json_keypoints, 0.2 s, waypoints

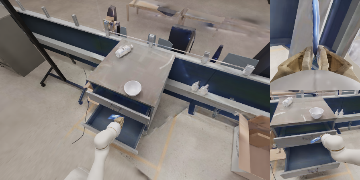R 607 -67 -63, 82 18 -54, 45 38 81, 5. Camera 391 -336 814, 46 32 -83, 57 -82 0
{"arm": {"points": [508.7, -88.1, 2.6, 601.4, -71.5, -72.9, 612.8, -62.0, -52.6]}}

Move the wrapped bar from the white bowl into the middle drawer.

{"arm": {"points": [508.3, -83.0, -31.2, 598.3, -65.0, -109.2, 608.3, -57.9, -93.4]}}
